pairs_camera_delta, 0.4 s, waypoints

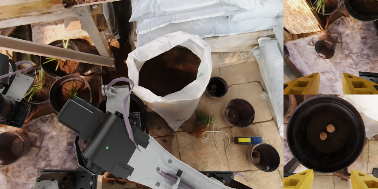R -53 77 505, -1 -1 100, 100 -9 1, 43. L -352 44 495, -39 14 91, 88 33 33, 25. Camera 881, -1 -22 -97

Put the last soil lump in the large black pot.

R: position x=+0 y=+1 z=+3 rotation rx=-0.5 ry=+0.7 rz=-0.1 grip=+1 | L: position x=+0 y=+0 z=+0 rotation rx=+0.0 ry=-0.1 rz=+0.0 grip=+1
